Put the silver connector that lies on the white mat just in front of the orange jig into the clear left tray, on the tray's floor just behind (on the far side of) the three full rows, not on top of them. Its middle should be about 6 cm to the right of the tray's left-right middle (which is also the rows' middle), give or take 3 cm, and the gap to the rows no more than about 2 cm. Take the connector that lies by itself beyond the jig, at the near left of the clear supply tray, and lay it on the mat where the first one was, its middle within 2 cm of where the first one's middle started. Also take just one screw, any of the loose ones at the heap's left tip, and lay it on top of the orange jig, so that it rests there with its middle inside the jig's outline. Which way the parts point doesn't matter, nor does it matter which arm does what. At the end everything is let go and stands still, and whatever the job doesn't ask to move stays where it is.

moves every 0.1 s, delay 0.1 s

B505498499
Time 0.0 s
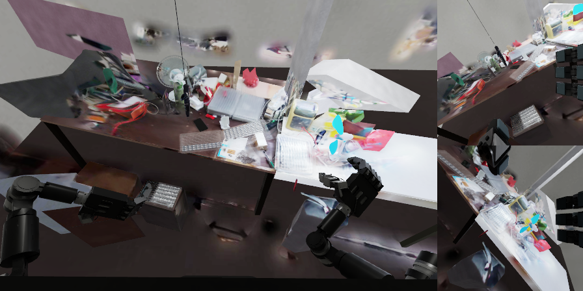C548 R624682372481573566402491482114e618647264 L398694361470530591595506529114e384646270 E500548

L502501499 B509496499
L502501499 B514494500
L502500499 B517493500
L502500499 B518492500
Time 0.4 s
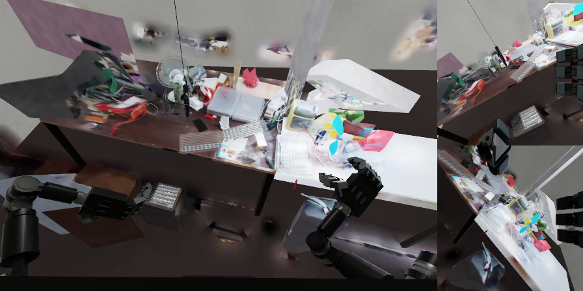C548 R620680372481573566402491482114e614644263 L394692360470530590595506529114e381644269 E500548

B518492500
B518492500
B518492499
B518492500
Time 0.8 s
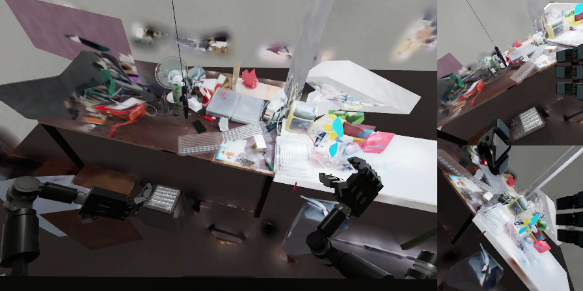C548 R620682375481573566402491481114e615646266 L395694361470530590595506530114e381646270 E500548

B518492500
B518492500
B518491500
B518491500
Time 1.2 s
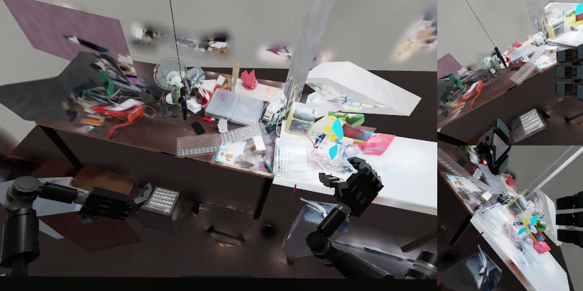C548 R623680371481573566402491483114e616644262 L397692360471530591596506529114e383644269 E500548

B518491500
B518492500
B518492500
B518492500
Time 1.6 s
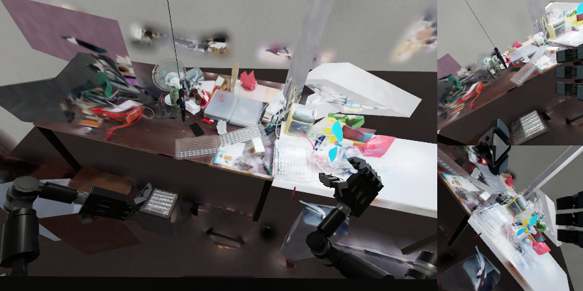C547 R620677380481573566402491482114e614642271 L394690368470530591595506529114e380641277 E500548

B518492500
B518492500
B518492500
B518492500
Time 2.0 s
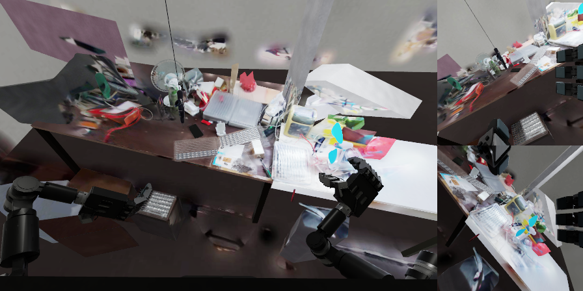C548 R621681373481573566402491482114e615646264 L396694361471530591596506529114e381645270 E500548

B517492500
B517492500
B517492500
B518491500
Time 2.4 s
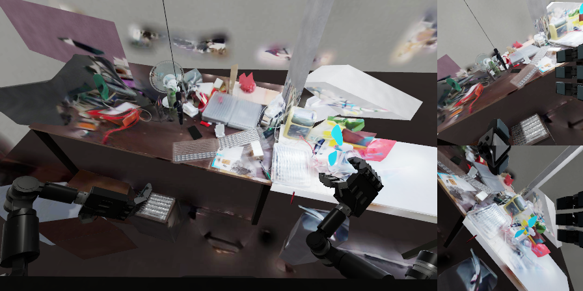C548 R620683373481573566402491482114e614648264 L395695362471530591596506529114e380647271 E500548

B518491500
B518491500
B518492500
B518492500
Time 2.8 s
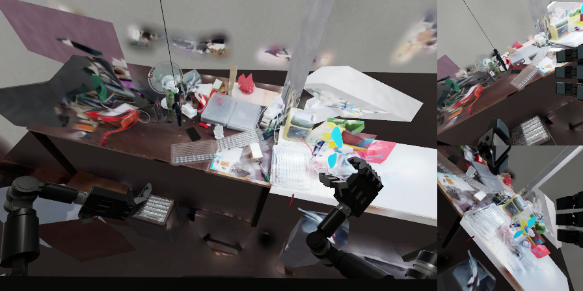C549 R620682371481573566402491482114e614647262 L394695359471530591596506529114e380646268 E500548

B518492500
B518492500
B518492500
B518492500
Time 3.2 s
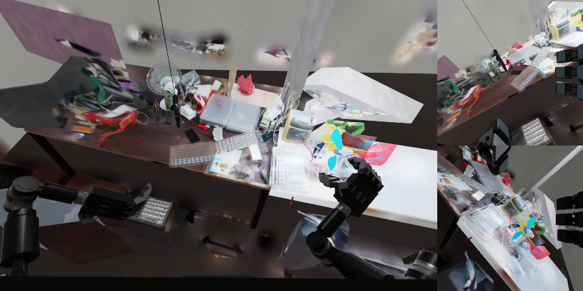C548 R619684372481573566402491482114e613648263 L393696359470530590595506529114e380648268 E500548

B518492500
B518492500
B518491500
B518491500
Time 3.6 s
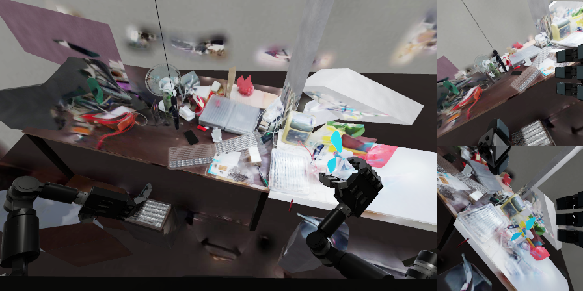C548 R621679373481573566402491482114e615644264 L395691360470530591595506529114e382643269 E500548

B518491500
B518492500
B518492500
B518492500
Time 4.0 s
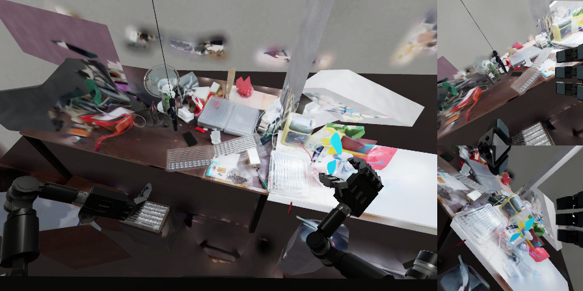C548 R621681374481573566402491481114e616646265 L395694360470530590595506530114e382645269 E500548

B518492500
B518492500
B518492500
B518492500
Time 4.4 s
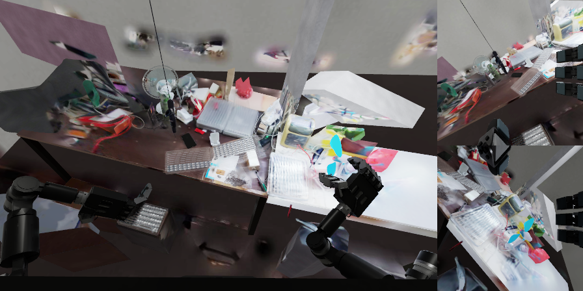C548 R620682371481573566402491482114e614647262 L394695359470530591595506529114e380646268 E500548

B518492500
B518492500
B518492500
B518491500
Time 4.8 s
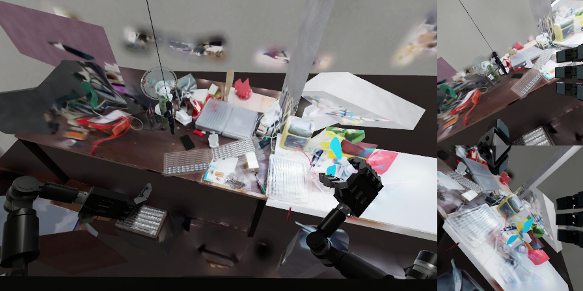C547 R622684371482573566402491483114e615648262 L396696361471530591596506528114e381647270 E500548

B518491500
B518491500
B518492500
B518492500
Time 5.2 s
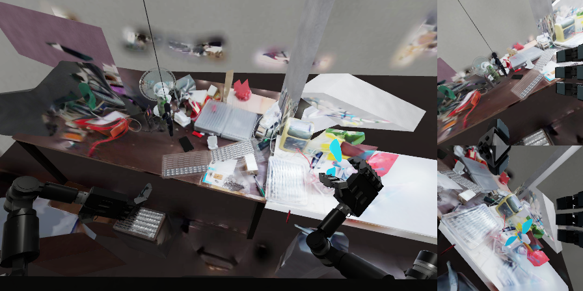C548 R622681371481573566402491482114e615646262 L396694359471530591596506529114e382645268 E500548

B518492500
B517492500
B518492500
B518492500
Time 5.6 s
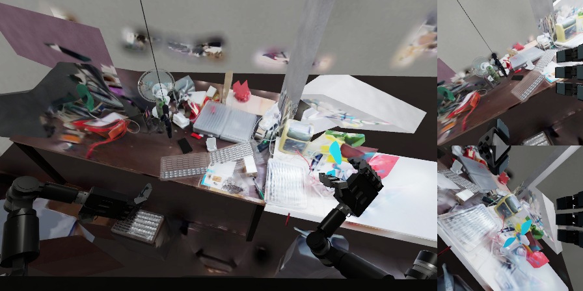C548 R620681374481573566402491482114e615646265 L395694360470530590595506530114e381645269 E500548

B518492500
B518492500
B518492500
B518492500
